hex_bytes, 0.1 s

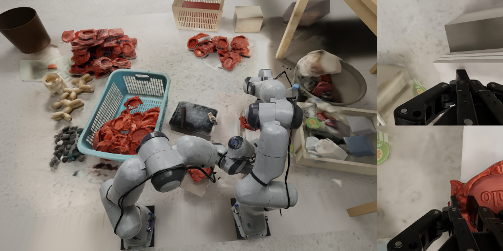R 450 1159 738, 5 82 -56, -99 10 6, 19. L 360 1110 437, 52 85 6, -81 46 36, 0. Camera 1248, -2 85 53, 100 3 0

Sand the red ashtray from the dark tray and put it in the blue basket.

85F8078288098037FCFEC8008008007F7804802FF8
